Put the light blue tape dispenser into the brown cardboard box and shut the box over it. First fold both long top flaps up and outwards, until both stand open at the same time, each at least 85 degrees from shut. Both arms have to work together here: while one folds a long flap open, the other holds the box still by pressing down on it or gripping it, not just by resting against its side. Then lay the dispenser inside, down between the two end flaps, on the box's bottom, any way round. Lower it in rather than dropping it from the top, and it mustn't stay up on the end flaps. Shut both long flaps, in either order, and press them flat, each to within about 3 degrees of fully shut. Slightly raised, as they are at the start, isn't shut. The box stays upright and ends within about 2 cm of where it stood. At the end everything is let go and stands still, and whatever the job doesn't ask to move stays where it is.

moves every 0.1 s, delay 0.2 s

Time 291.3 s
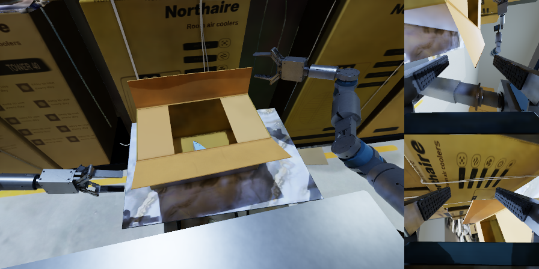C552 R555622445424527559522596483090e597606319 L441645313596526512526403504092e374633229 E488552

hold
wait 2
R496500502 L506500501
R493500504 L511501502
R486500507500499500500 L521502504
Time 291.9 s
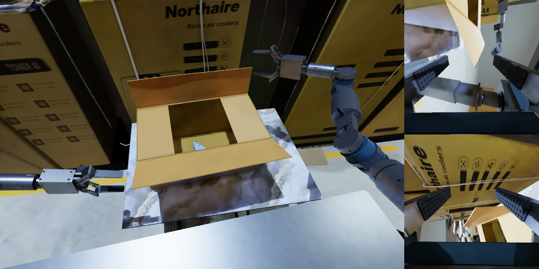C552 R555621449425526561520597483090e598603321 L442645313596526512526403503092e375633229 E488552

R480500509 L529501505
R478500504500499500500 L529495505
R477501499 L527490506500499500500
R482501490500498500500 L517477511500496501500
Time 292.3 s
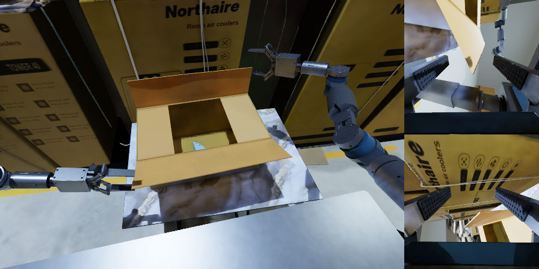C552 R550621452425526560520597483090e597601323 L450645314596526512526403503092e379635229 E488552

R487501482 L507465514500494502500
R493499474499497499500 L500462523501493503500
R497499467498495498500 L496463531501492503500
R501501465498494497500 L494470539500492503500
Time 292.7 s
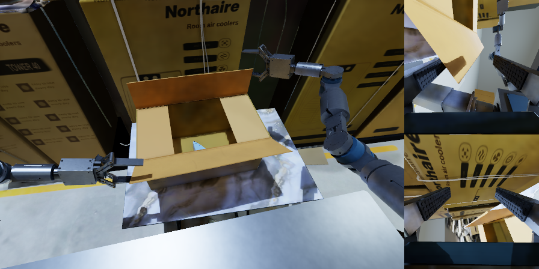C552 R543621448424526559522596485090e591605320 L457634320594528518528404507092e382635232 E488552

R502503464497494497500 L493477544500492504500
R503509464497494497500 L492487547500492504500
R503513466498493496500 L491496549500492503500
R502520468498493496500 L491507548499492503500
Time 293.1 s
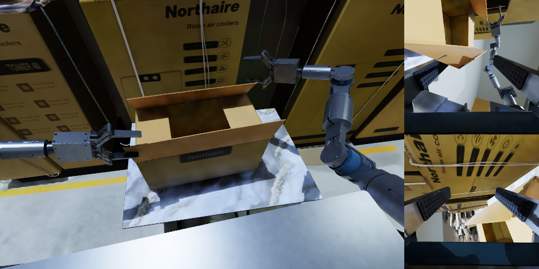C552 R543621434420531552526595483091e591611316 L455623334590532528531405510092e381632242 E488552

R502523471498494496500 L492516546499492503500
R501526476498495496500 L493525540499492503500
R501528480498495497500 L494532535499492503500
R500525486498496498500 L496530524499495502500
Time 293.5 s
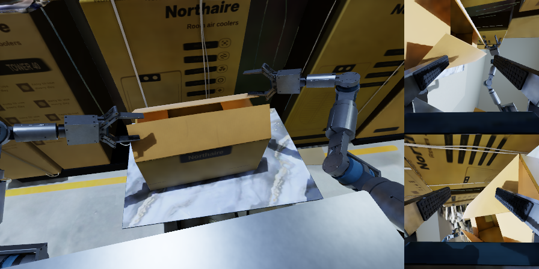C552 R543630419417538542534593483091e593616311 L451628357584537539533407517092e383628252 E488552

R501521492 L498526514499497501500
R501516495500498500500 L499520508
R501513496e507502497 L499516504
R501509498 L500512502
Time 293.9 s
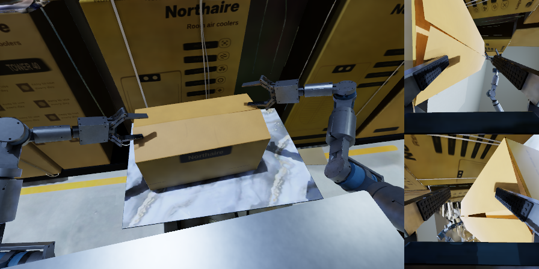C552 R543640414416541537537591484091e594618309 L449638367580540545534408520092e385628253 E488552

R500508499 L500509501
R500507500 L500507501
R500506500 L500506501
R500505499 L500505500
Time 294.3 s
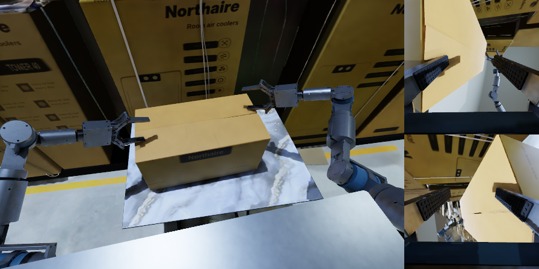C552 R543645413416540536537592484091e596619308 L449645368580540545535409520092e386629253 E488552

R500503499 L500503500
R501502500
hold
hold
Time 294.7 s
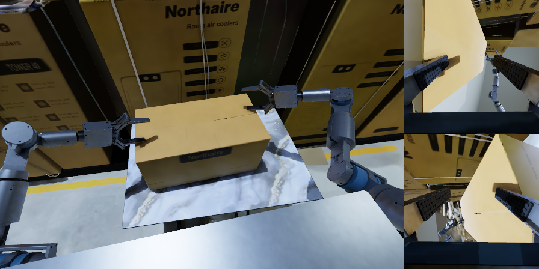C552 R543645413415539536536592484091e596619307 L449645368580540545534408520092e386629253 E488552

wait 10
R500498500 L499498500
R501495500 L499494500
R507488498 L494487497
R512482497 L489482495
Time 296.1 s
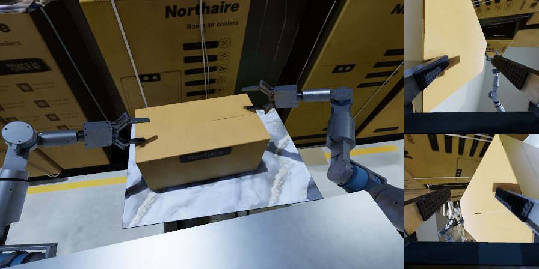C552 R543645413415540536536592484091e597619307 L449645368580540545534408520092e386629252 E488552

R523484494501500501500 L478483490501500499500
R533487491 L470487485
R537492489500500502500 L468492485501500499500
R537495489 L468496485501500498500
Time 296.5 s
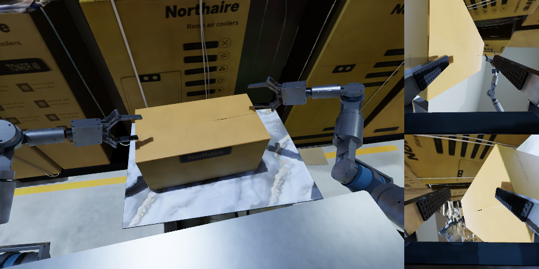C552 R551639411415539536536592485091e600619308 L442639365580539545533408520092e382628251 E488552

R528497492 L478498490
R518499494501501501500 L488499495
R508500497 L496499498
R502500499
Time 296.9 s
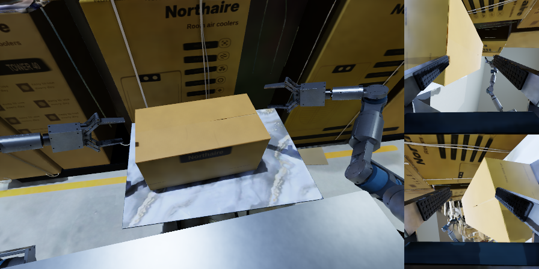C552 R565637407415538537535593485091e608618307 L431637360581537546532407519092e377628247 E488552

hold
hold
hold
hold
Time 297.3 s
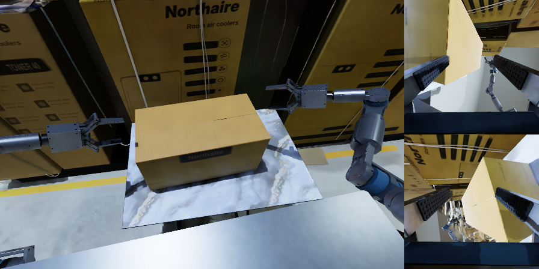C552 R566638406415537537534593485091e608619306 L430637360581537546532407519092e376628247 E488552

hold
hold
hold
hold
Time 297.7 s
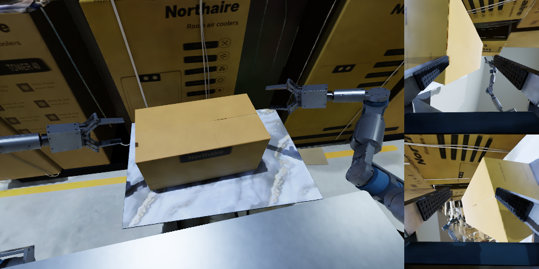C552 R566638406415537537534593485091e608619306 L430637360581537546532407519092e376628247 E488552

hold
hold
hold
hold
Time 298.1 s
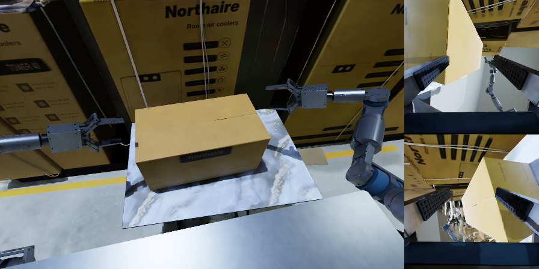C552 R566638406415537537534593485091e608619306 L430637360581537546532407519092e376628247 E488552

done
